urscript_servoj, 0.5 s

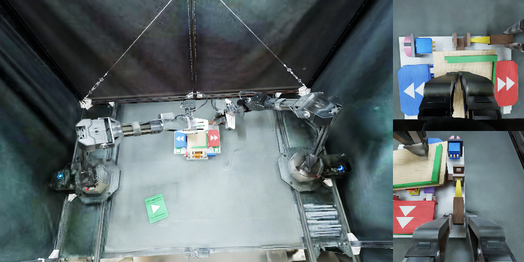R joints -49 15 32 78 32 -111, 255 -90 44, 2 71 -70, 100 -3 0, 16. L joints 18 24 -1 22 55 -82, 202 13 80, 36 -14 -92, -7 -99 13, 0. Camera -269 8 1036, 44 -1 -90, -5 -100 -2
servoj([-0.8496, 0.2616, 0.5560, 1.3598, 0.5607, -1.9408]) # right
rq_move(192) # right
servoj([0.3092, 0.4231, -0.0143, 0.3858, 0.9549, -1.4284]) # left
rq_move(255) # left

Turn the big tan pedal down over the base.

servoj([-0.8224, 0.2851, 0.5163, 1.3519, 0.5443, -1.9048]) # right
rq_move(255) # right
